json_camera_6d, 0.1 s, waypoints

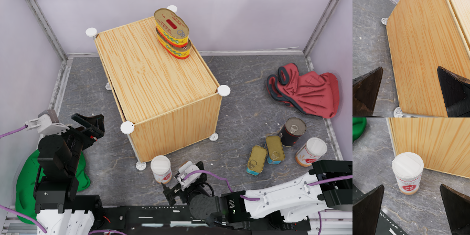R -4 178 827, -60 -56 57, 78 -56 27, 84. L -266 17 818, -3 -75 66, 80 -42 -43, 84. Camera 961, -3 -50 -86
{"right": {"position": [-0.004, 0.178, 0.827], "rotation": [-0.167, -0.610, -0.775, 0.780, -0.562, 0.274], "gripper": 0.084}, "left": {"position": [-0.266, 0.017, 0.818], "rotation": [-0.600, -0.519, -0.609, 0.799, -0.416, -0.433], "gripper": 0.084}}

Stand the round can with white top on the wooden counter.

{"right": {"position": [-0.008, 0.188, 0.836], "rotation": [-0.159, -0.609, -0.777, 0.795, -0.545, 0.265], "gripper": 0.084}, "left": {"position": [-0.266, 0.017, 0.817], "rotation": [-0.600, -0.518, -0.610, 0.800, -0.415, -0.434], "gripper": 0.084}}
